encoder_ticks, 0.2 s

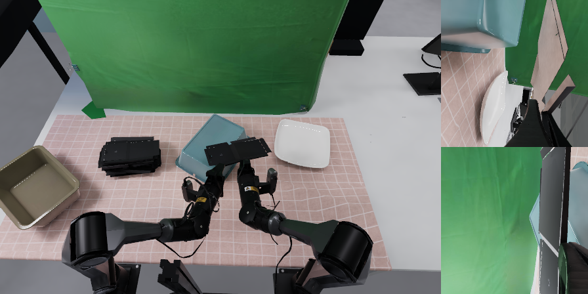R joints 52 85 -37 71 -49 44, 342 -111 191, 95 8 -30, -30 -4 -95, 0. L joints -71 97 -51 -73 -52 -49, 298 -31 200, 92 -31 -24, 26 2 96, 51. Camera -101 -39 941, 56 1 -83, 2 -100 0
2636,3015,1623,2853,1493,2548,0,1242,3155,1464,1219,1454,1496,51

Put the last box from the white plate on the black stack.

2639,3016,1613,2858,1493,2539,0,1236,3159,1465,1226,1453,1495,50
